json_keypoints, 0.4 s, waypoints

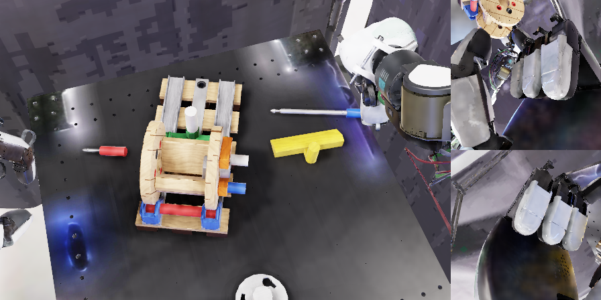R 533 -251 51, 2 20 -98, -98 19 2, 24, tips 33 95 71, 33 45 76, 25 75 6, 39 75 -6, 52 74 -22. L 456 211 182, 0 -65 -76, 91 -32 27, 26, tips 23 -94 69, 22 -42 71, 23 -72 9, 39 -70 -3, 56 -67 -12. Camera 171 74 698, 47 -14 -87, -29 -96 0
{"right": {"points": [530.2, -274.6, 168.3, 554.7, -255.4, 50.3, 511.0, -246.9, 51.0], "thumb": [32.8, 95.1, 70.7], "index": [33.3, 45.1, 76.0], "middle": [24.6, 74.8, 6.2], "ring": [39.4, 75.1, -6.1], "little": [52.2, 74.2, -22.3]}, "left": {"points": [455.7, 288.8, 273.1, 476.8, 203.7, 188.1, 435.4, 218.1, 175.6], "thumb": [22.9, -94.0, 68.8], "index": [22.1, -41.5, 70.8], "middle": [22.7, -72.2, 8.7], "ring": [39.3, -70.5, -3.2], "little": [55.8, -67.1, -12.2]}}

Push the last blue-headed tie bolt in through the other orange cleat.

{"right": {"points": [539.3, -270.8, 155.7, 570.6, -258.9, 37.7, 523.0, -241.8, 37.6], "thumb": [32.8, 94.4, 70.6], "index": [33.3, 45.7, 75.7], "little": [52.2, 74.2, -22.4]}, "left": {"points": [455.6, 288.7, 273.3, 479.5, 202.7, 188.9, 432.7, 219.0, 174.8], "thumb": [22.9, -93.1, 68.6], "index": [22.2, -42.4, 70.5], "middle": [22.8, -72.2, 8.8]}}
